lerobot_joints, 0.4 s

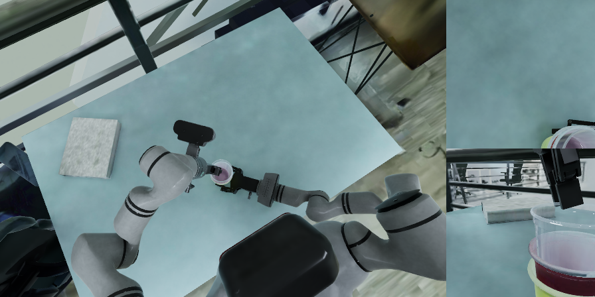R joints -7 98 -157 -85 -124 26 145, 281 -55 29, 72 60 -34, 64 -77 1, 56. L joints -68 -109 105 87 122 101 -201, 312 -28 145, 6 -28 -96, -76 -64 13, 24. Camera 167 14 855, 24 -14 -96, -52 -86 0
{"right_j1.pos": -6.9, "right_j2.pos": 97.8, "right_j3.pos": -157.3, "right_j4.pos": -85.2, "right_j5.pos": -124.3, "right_j6.pos": 26.1, "right_j7.pos": 144.6, "right_grip.pos": 88, "left_j1.pos": -67.8, "left_j2.pos": -109.3, "left_j3.pos": 104.9, "left_j4.pos": 87.3, "left_j5.pos": 122.2, "left_j6.pos": 100.9, "left_j7.pos": -201.4, "left_grip.pos": 38}

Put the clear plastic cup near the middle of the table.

{"right_j1.pos": -6.9, "right_j2.pos": 97.8, "right_j3.pos": -157.3, "right_j4.pos": -85.2, "right_j5.pos": -124.3, "right_j6.pos": 26.1, "right_j7.pos": 144.6, "right_grip.pos": 82, "left_j1.pos": -66.1, "left_j2.pos": -110.2, "left_j3.pos": 106.4, "left_j4.pos": 86.9, "left_j5.pos": 123.7, "left_j6.pos": 99.1, "left_j7.pos": -200.5, "left_grip.pos": 37}
